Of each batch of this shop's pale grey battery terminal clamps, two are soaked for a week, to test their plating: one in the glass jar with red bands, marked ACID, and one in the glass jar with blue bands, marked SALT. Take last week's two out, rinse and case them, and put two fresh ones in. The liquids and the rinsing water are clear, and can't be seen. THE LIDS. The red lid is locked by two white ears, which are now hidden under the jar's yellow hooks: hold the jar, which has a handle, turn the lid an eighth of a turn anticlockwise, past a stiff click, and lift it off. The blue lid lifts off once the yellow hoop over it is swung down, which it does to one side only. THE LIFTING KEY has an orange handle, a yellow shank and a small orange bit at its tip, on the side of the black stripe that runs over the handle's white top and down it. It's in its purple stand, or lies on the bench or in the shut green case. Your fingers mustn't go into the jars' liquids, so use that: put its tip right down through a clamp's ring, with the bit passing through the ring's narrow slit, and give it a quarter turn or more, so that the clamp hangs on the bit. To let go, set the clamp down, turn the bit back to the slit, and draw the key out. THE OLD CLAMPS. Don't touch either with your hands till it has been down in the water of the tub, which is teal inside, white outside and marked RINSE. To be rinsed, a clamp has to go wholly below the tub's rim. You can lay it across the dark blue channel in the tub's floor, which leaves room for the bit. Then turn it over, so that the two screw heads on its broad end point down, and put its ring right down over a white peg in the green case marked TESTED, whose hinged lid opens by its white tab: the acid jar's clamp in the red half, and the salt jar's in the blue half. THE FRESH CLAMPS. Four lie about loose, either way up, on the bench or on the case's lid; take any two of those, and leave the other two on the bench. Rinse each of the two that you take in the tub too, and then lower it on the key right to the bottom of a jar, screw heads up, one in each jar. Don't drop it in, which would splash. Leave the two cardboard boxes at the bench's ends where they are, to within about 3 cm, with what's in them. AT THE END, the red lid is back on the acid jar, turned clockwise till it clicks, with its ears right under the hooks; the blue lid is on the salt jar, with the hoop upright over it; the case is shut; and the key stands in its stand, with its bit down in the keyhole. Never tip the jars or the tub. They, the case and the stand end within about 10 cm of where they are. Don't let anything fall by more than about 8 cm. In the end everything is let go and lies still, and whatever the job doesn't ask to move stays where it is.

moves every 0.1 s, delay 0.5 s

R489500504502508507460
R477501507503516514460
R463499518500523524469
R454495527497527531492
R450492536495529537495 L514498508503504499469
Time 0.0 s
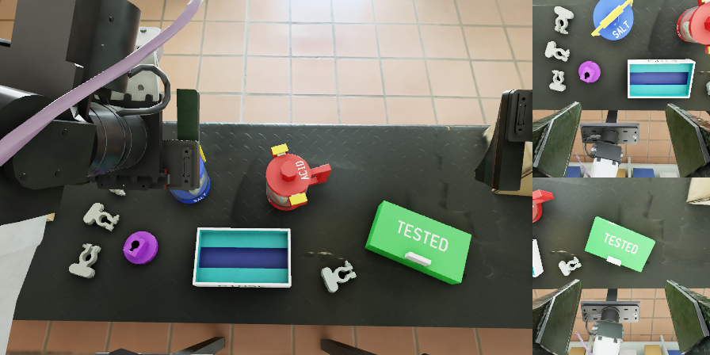C568 R579597292501587549600501497087 L467598295501588548600502494087

R447493538493530540500 L528497517505507498469
R445501533489530540500 L552501529507514497481
R444505531487530539500 L570503538508519495500
R447522530481529535500 L575517540507520495500
R450539529476528531500 L572529538506519495500
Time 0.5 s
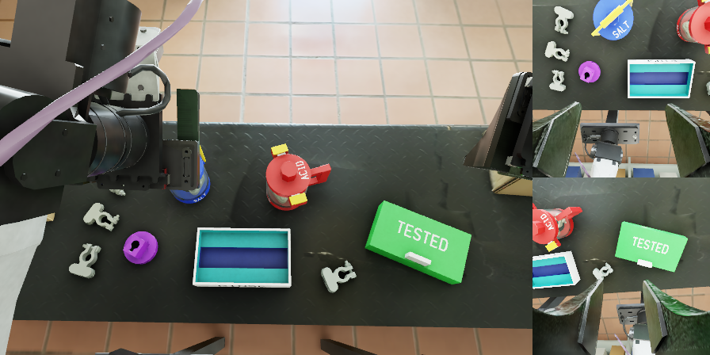C568 R567599301489587547591528469041 L468598295502587549600502493066

R458561523469524525500 L562547532502517498500
R463571520467521520500 L555561527499516500500
R469574517467518516500 L548567524497515502500
R472575514467516513500 L545566522497514502500
R474572511468514512500 L537551518498512501500
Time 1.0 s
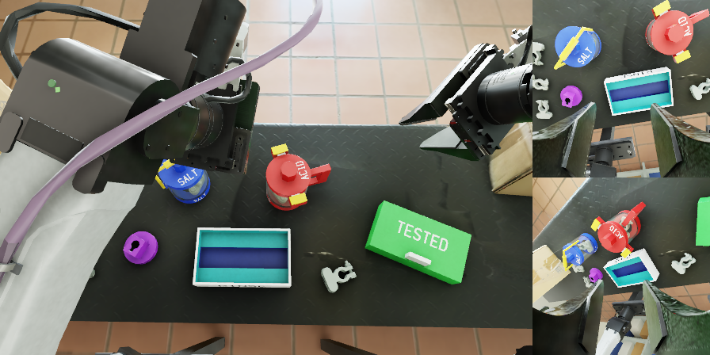C568 R550606311470588537561548437041 L491605305514586549596500473056

R476570508469513510500 L529539514499510500500
R480555504475510509500 L518520509501507499500
R483541501480508507500 L511508505501505499500
R487519499487505506500 L508503502501504500500
R490505497492503505500 L506503501501504500500
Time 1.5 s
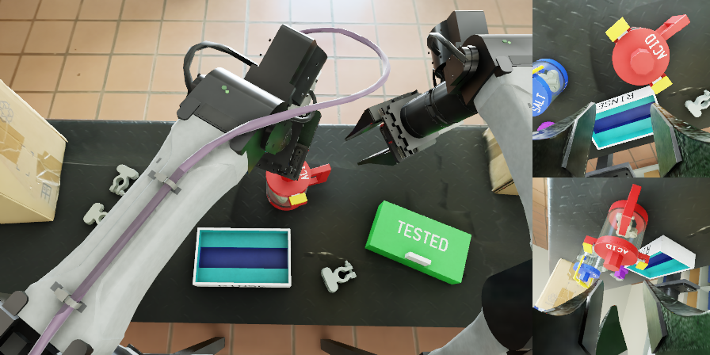C568 R540641318459591502536518408041 L509634312518591537590500457056

R492497497495502504500 L506503500501504501500
R493495497496501503500 L505503500500503501500
R493496497496501503500 L504503499
R493496497496501503500 L502503500
R494497496496500503500
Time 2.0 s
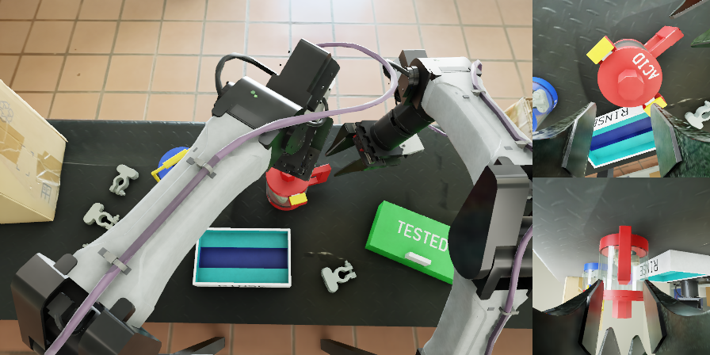C568 R537656319455588489528503404041 L511636314520590538589499455056

R497499495496500502500 L500498501
R499500494496500501500 L500497500
R500500494497500500500 L500497500
R500499495 L501497500
R501500497 L500497500
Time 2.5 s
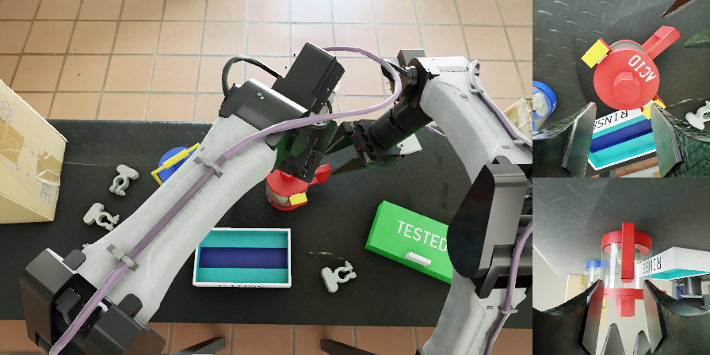C568 R535655320453587490527504404041 L513638314520591537588500452056

R500500498 L500497501
L500497500
L500498500
hold
hold
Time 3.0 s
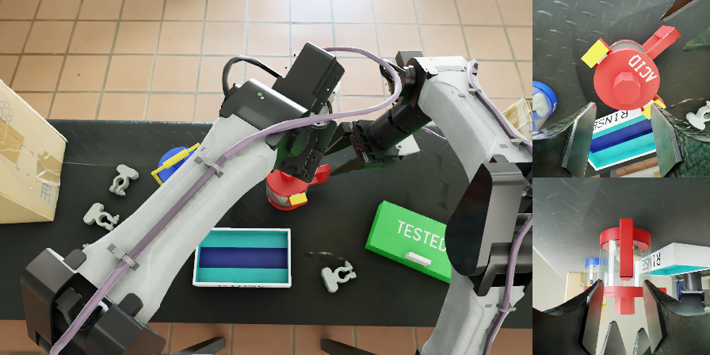C568 R535655319452587487527501404041 L513638314520591537588500452056

R496508499 L502508500500501499500
R491517500 L505517502501502499500
R488523497 L505522502
R487526497500500500500 L504527501
R492520501 L502526500500502500500
R497513506503501501500 L501525500499501500500
R500509508504501501500 L501519500
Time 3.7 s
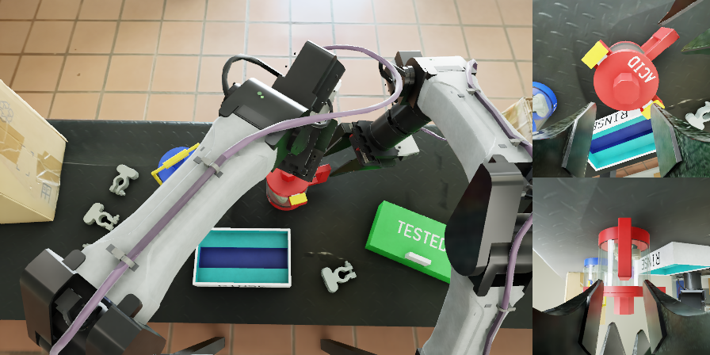C568 R533657318452586485528499404041 L513639314521590538588499452056

R500508506503501501500 L501514501
R500508505 L500512500
R501507505 L499512499
R501505505 L499512499
R500504504 L498512498
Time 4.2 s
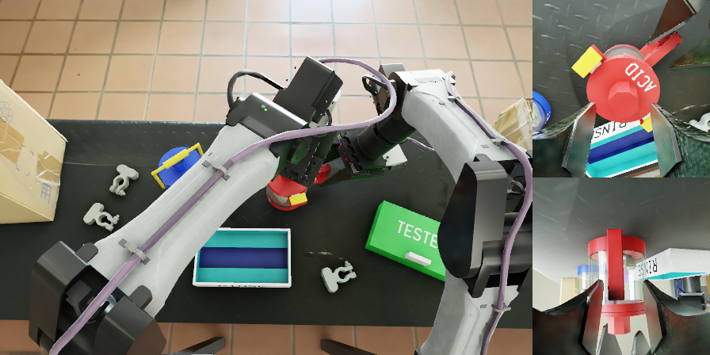C568 R530660316452586484528497404041 L514644314522590537587499451056

R500503502 L498510499
L499506500
L500502501
hold
hold
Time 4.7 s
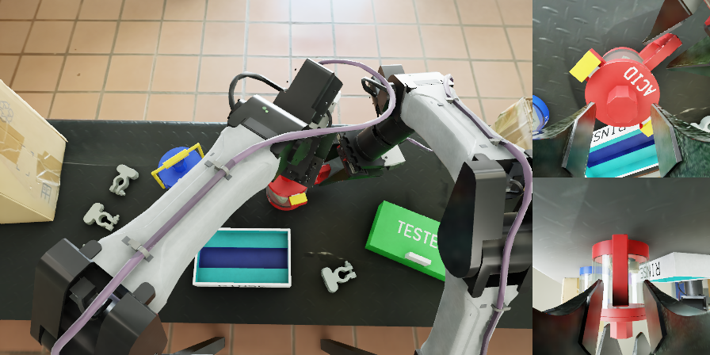C568 R530662317452586486528500404041 L514646314522590537587499451056

hold
hold
R500500499500500500460 L499500499500500500460
R500500499500500500460 L499500499500500500460
R500500499500500500480 L499500500500500500461
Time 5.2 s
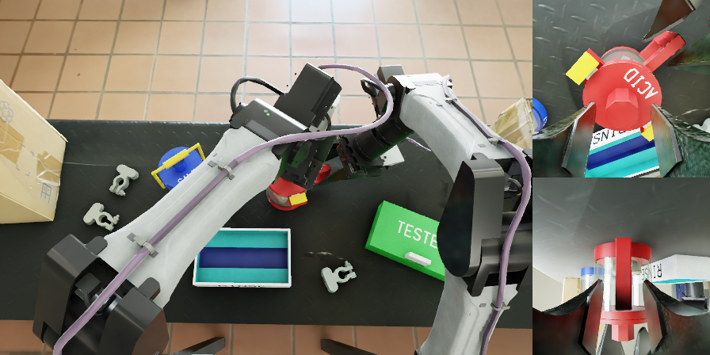C568 R530662317452586486528500404041 L514647314522591536587499451056

R500499500500500500487 L499499500500500500471
R500499500500500500487 L499499500500500500471
R500499500500500500487 L499499500500500500471
L498500500500492500490
L497500500500484500490
L496500500500477500490
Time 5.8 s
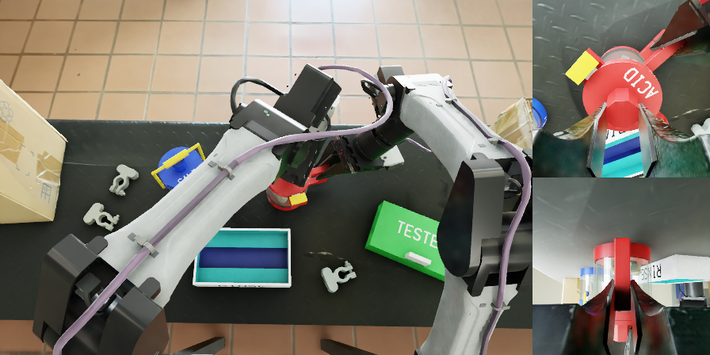C568 R530663317451586486528500404014 L514647314522591536587499450030

L496500499499472500490
L496500499499469500490
L495500499499468500490
L495500499499468501490
L495500498498468501490
L495501498498468502490
L495501498498469502490
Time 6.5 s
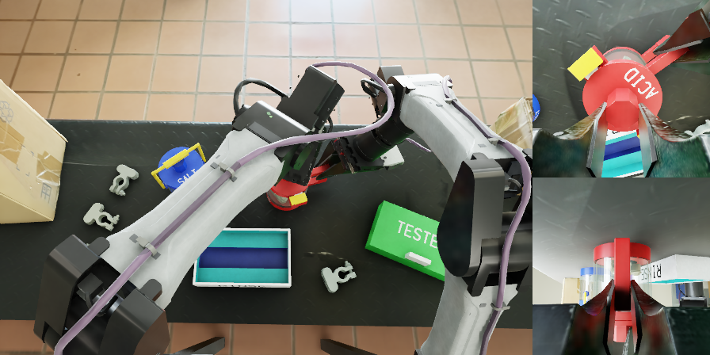C568 R530663317451586486528500404014 L514647314516590540594498466030

L495501498499470502490
L496501497499470502490
L497500498499474501490
L498500499499477501490
L498500499500483501490
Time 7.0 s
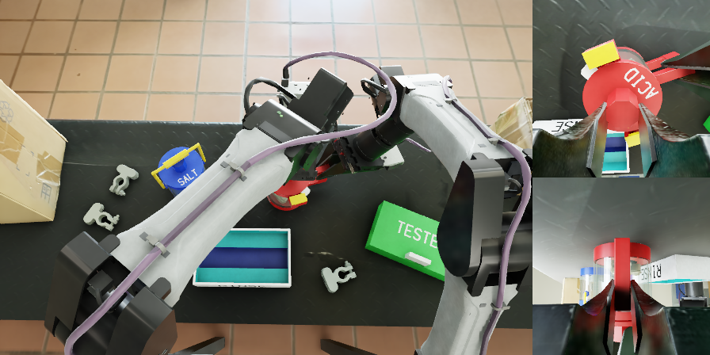C568 R530663317451586486528500404014 L513647315503591542600497498030

L498500499500488502490
L499500499500492502490
L499500499500494502490
L499500499500495502490
L499500499500495502490
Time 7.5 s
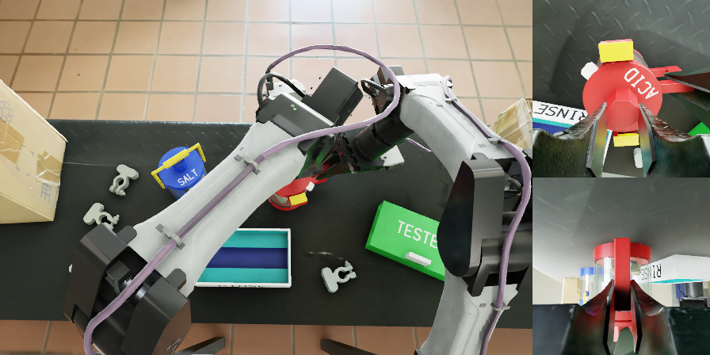C568 R530663317451586486528500404014 L513647315493591541597497522030

L499500500500496502490
hold
hold
hold
hold
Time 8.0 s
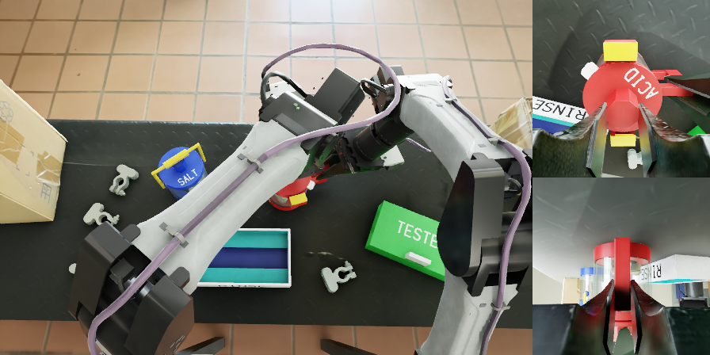C568 R530663317451586486528500404014 L513647315490591541596498528030

hold
L498491498499501501490
L496483495498501502490
L495474494
L494466494498501501490
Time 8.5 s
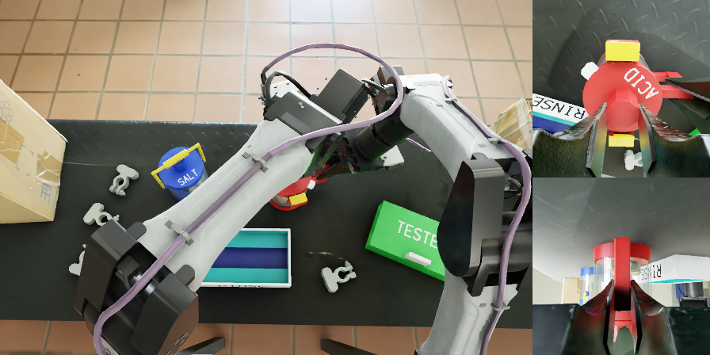C568 R530663317451586486528500404014 L513647315489591541595499530030

L496461498499503500490
L497458501500505500490
R500500500500500500527 L481468520500505500490
R500500500500500500527 L463478536500504501490
R500500500500500500523 L449488556502503500490
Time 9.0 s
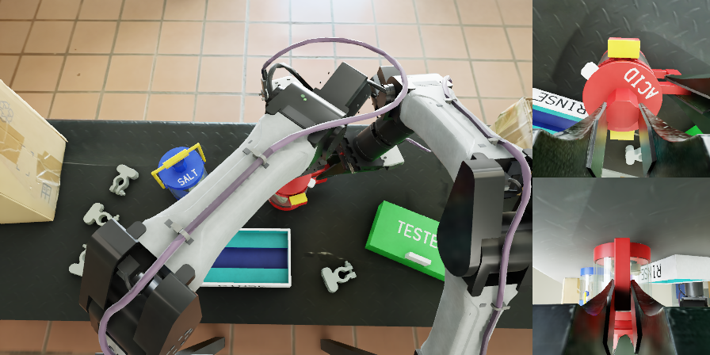C568 R530663317451586486528500404014 L513640315488591540595499530030

L442492568505502500490
L451510560506504499490
L464526551507505499490
R505489497499499499500 L481550532503506499490
R509478495498498499500 L496566518501507499490
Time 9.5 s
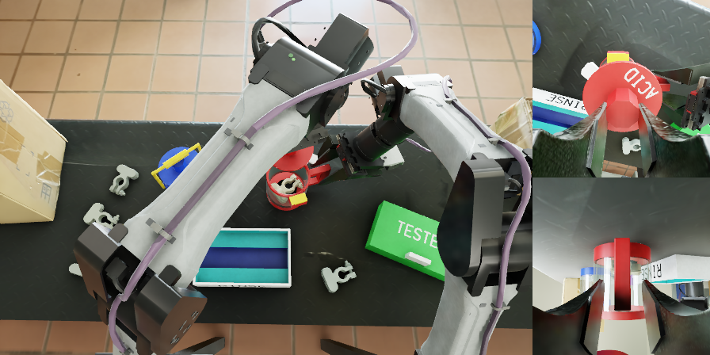C568 R530663317451586486527500404040 L506630325490590543595496531030

R515466498502496498500 L503564512500507498490
R521460502507493497500 L504557512502506498490
R527448493517487494500 L504539515505505497490
R531437483526481491500 L504528514506505497490
R534426474534475488500 L503519512505504497490
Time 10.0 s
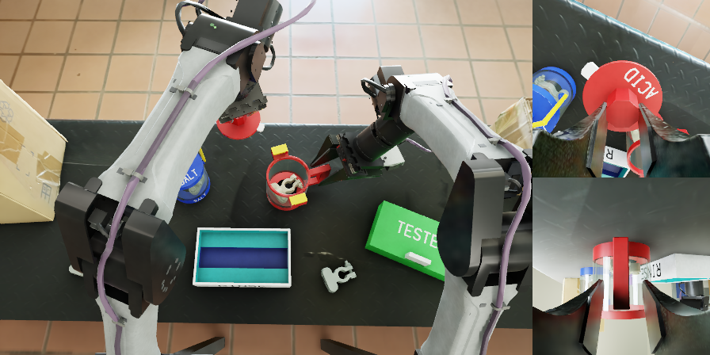C568 R530661317452586484528498404040 L488646340485590540594500535030

R537423471538472486500 L502517510504504498490
R541439468536469482500 L501511507503504498490
R544455468533467479500 L500507505502504498490
R547473468529465476500 L500502505503504498490
R550483469527463474500 L500500505503504499490
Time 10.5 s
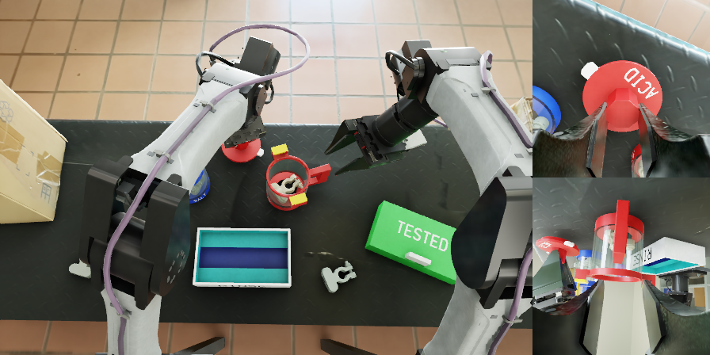C568 R538637315458591501543521412040 L489666340485591538595501533030

R551492468526462472500 L500500504502504499490
R552496468525461471500 L499499504502504499490
R551498470525460470500 L500498503502503499490
R551497475527460470500 L500498502
R549498480527463472500 L500498501
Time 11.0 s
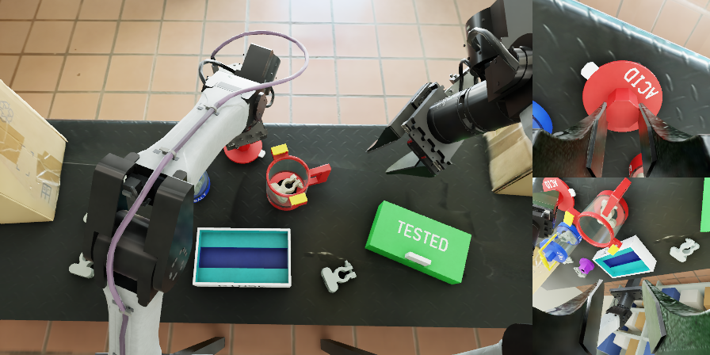C568 R550619304470593523574538444040 L489668340486591539595501532030

R547497483527466473500 L499498500
R540496491524473477500 L499498499
R534496497521479481500 L499498499
R523496507516486486500 L499498499
R515497512513490491500 L499498499
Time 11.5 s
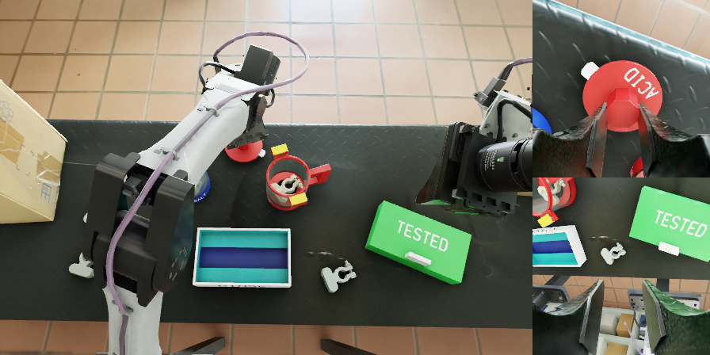C568 R566618286482592534597523490040 L490668342487590541596500529030

R509496516511493493500 L499498499
R508496515510496494500 L499498499
R507495514510497495500 L499498499
R507495514509498495500 L500498499
R506495513509499496500 L500498499
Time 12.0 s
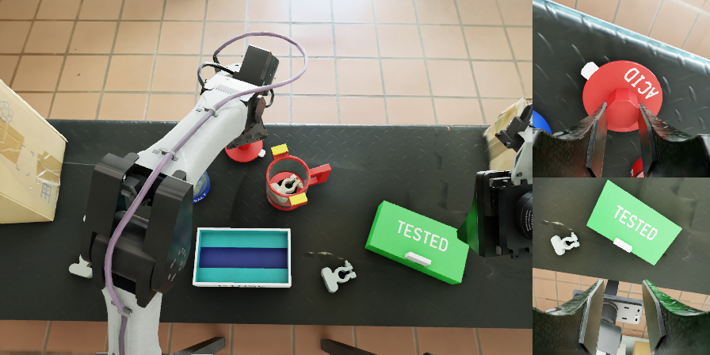C568 R575619278488589543599507513040 L490669342488590541596500529030

R505495511507500497500 L499498499
R504496508505500498500 L500498499
R503497506503500499500 L500498499
R502499503 L499498499
L500498499
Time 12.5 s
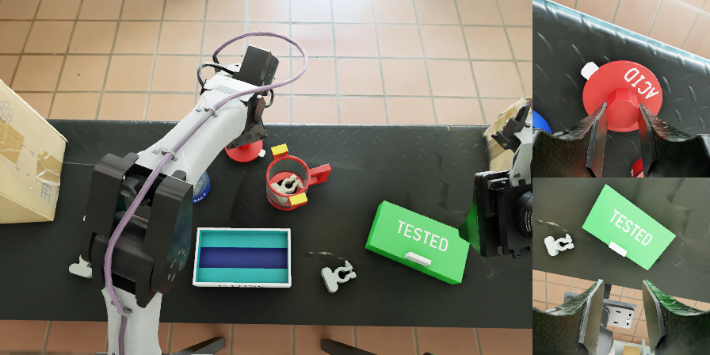C568 R576618280489588547598503517040 L490669342488590541596499529030

hold
L499498499
hold
hold
hold
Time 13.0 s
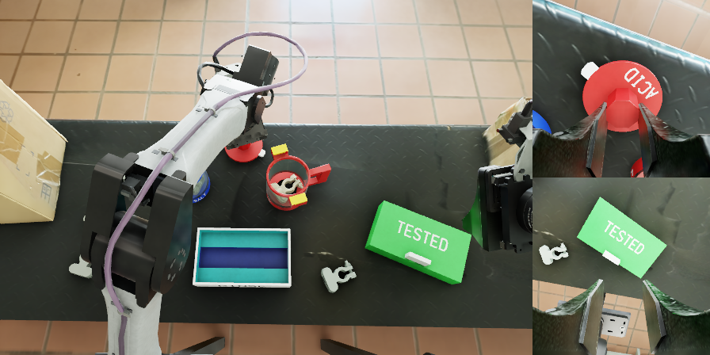C568 R577617282491585551598500518040 L490669342488590541596499529030

hold
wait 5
L501499502
L501499502
L501499502500500500520
L501499502500500500520
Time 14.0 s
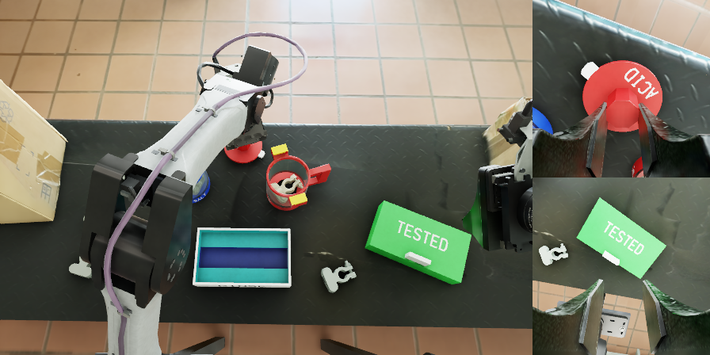C568 R577617282491585551598500518040 L489668341488591540596500529030

L501499502500500500518
L501499502
L501498503
L501498503
L501499503
L499490498499500500500
L497481493497500501500
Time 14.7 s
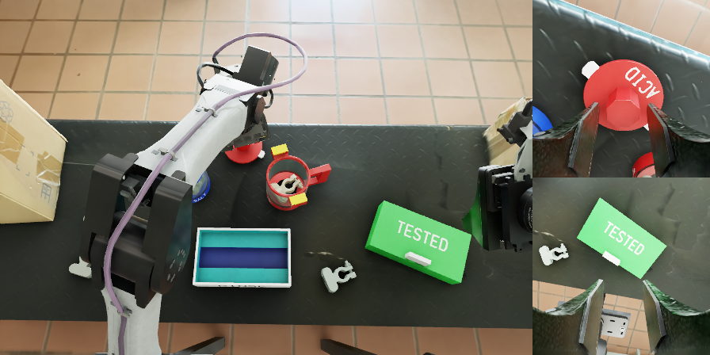C568 R577617282491585551598500518040 L489669341488591540596500529049

L497467492497501501500
L496456492498501502500
L496441492501503503500
L496431490504505504500
L495423490509511508500
L494419490513517513500
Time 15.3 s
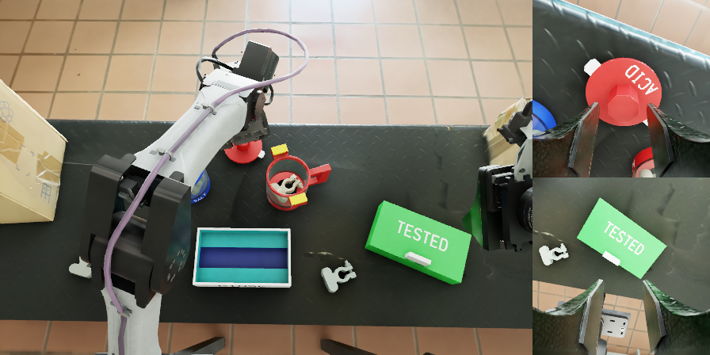C568 R577617282491585551598500518040 L489662341487591539596501529049

L490437478514525520491
L489456467514531527491
L484481458512534532494
L483493463513535534500
L485498471516536533500
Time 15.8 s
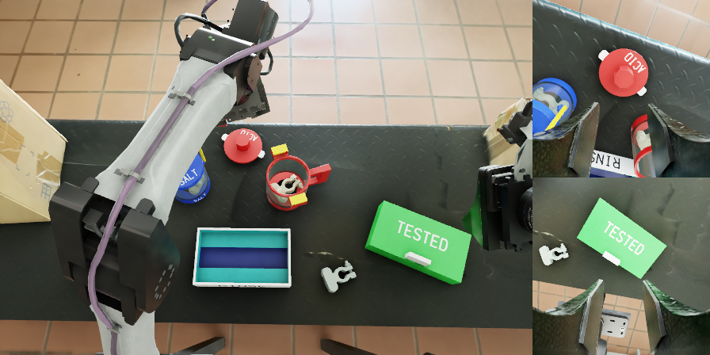C568 R577617282491585551598500518040 L488636341488586549597499524049

L487497476518538533500
L487496481520539531500
L486496486521540530500
L481501492522539529500
L479506496522540528500
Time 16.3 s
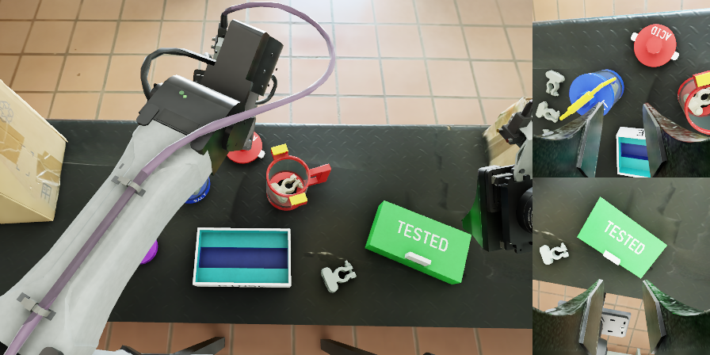C568 R577617282490585551598500518040 L481626320486575564595529486040

L473513501520537526500
L466515505519533524500
L471513508516526520500
L479511509513522516500
L496502511511518511500
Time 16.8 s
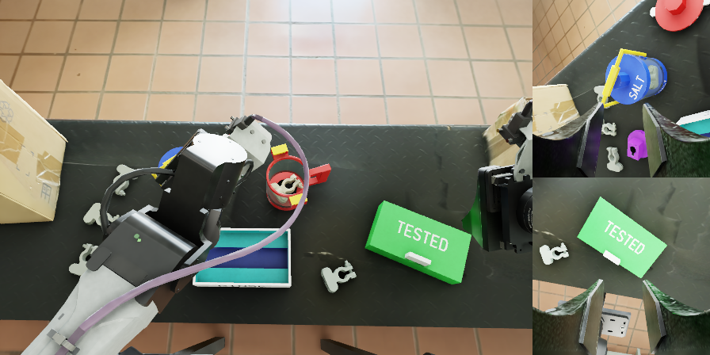C568 R577617282490585551598500518040 L471630305498559581564563456040

L507497511509514507500
L512493510508511504500
L510494509507508502500
L509497507505506501500
L507498506505505501500
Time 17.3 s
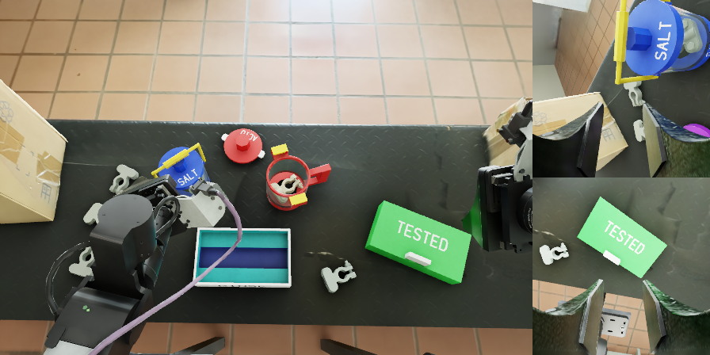C568 R577617282490585551598500518040 L453639303504550586539579452040

L506499505504504501500
L504498504503503501500
L503497504
L502498503
hold
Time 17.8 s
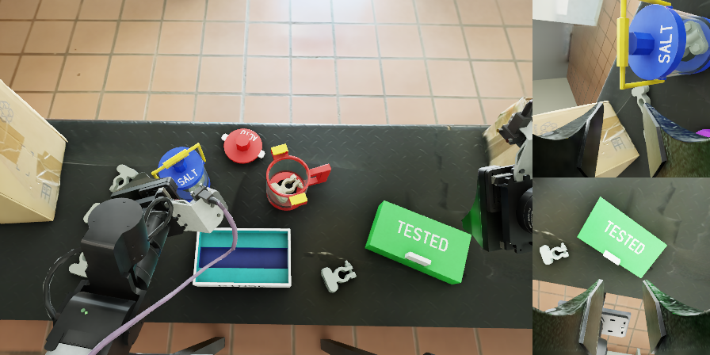C568 R577617282490585551598500518040 L455638304508547588534582453040

L501502500
L501502499
L500502499
L499502499
L499502499
